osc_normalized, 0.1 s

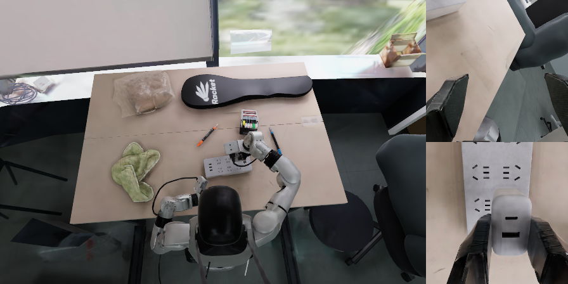R 317 -97 94, -4 26 -96, 99 13 -1, 29. L 154 -14 91, 19 -94 -27, -52 -33 79, 69. Camera -29 13 1066, 39 0 -92, -4 -100 -2

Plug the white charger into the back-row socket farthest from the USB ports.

[0.004, 0.002, 0.007, 0.001, -0.004, -0.004, 1.00, 0.002, 0.001, 0.001, 0.000, 0.000, 0.000, -0.68]
